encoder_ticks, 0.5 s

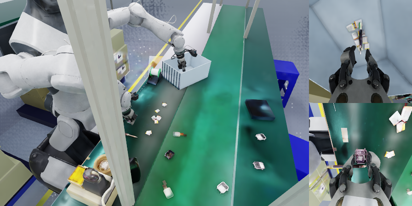R joints -153 92 128 -108 13 5 17, 263 49 57, -1 34 -94, 100 2 -1, 36. L joints 1 -16 22 -63 -24 17 -43, 410 643 83, 23 17 -96, 57 -82 -1, 26. Camera 639 -533 803, -27 69 -67, 93 37 0
309,3099,3501,819,2198,2099,2245,36,2057,1867,2302,1331,1774,2237,1557,26

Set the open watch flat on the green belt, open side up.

300,3068,3507,886,2263,2103,2267,0,1951,2031,2261,1081,1886,2355,1541,28
